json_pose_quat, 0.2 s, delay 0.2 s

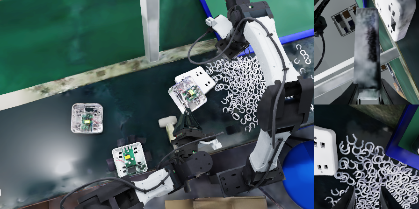R 389 -336 119, 3 3 -100, 43 -90 -1, 26. L 237 -154 99, 96 -25 -13, -1 45 -89, 22. Camera 56 -10 1047, 24 -7 -97, -27 -96 0
{"right": {"position": [0.389, -0.336, 0.119], "rotation": [0.009, -0.976, -0.219, -0.019], "gripper": 0.026}, "left": {"position": [0.237, -0.154, 0.099], "rotation": [0.507, -0.316, 0.683, -0.420], "gripper": 0.022}}

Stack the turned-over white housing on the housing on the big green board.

{"right": {"position": [0.366, -0.275, 0.146], "rotation": [0.022, -0.991, 0.120, -0.059]}, "left": {"gripper": 0.000}}
